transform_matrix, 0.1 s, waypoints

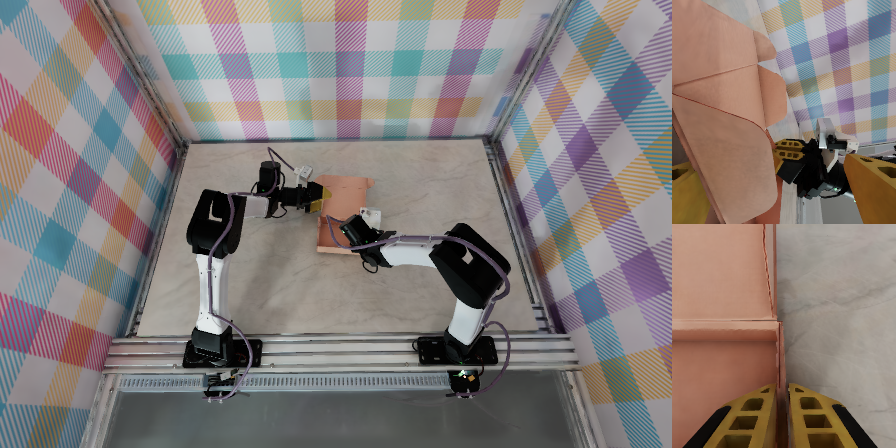R 331 -85 36, 65 -1 -76, -5 -100 -3, 6. L 424 33 101, -2 -99 -14, -30 -13 94, 89. Camera -162 0 963, 50 0 -86, -1 -100 -1
right matrix: 0.755 -0.053 0.653 0.331 -0.062 -0.998 -0.009 -0.085 0.653 -0.034 -0.757 0.036; gripper: 0.006
left matrix: 0.953 -0.303 -0.021 0.424 -0.062 -0.126 -0.990 0.033 0.298 0.945 -0.139 0.101; gripper: 0.089

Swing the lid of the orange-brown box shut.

right matrix: 0.755 -0.054 0.654 0.333 -0.063 -0.998 -0.010 -0.084 0.653 -0.034 -0.757 0.038; gripper: 0.000
left matrix: 0.945 -0.328 -0.008 0.427 -0.053 -0.129 -0.990 0.033 0.323 0.936 -0.139 0.104; gripper: 0.090
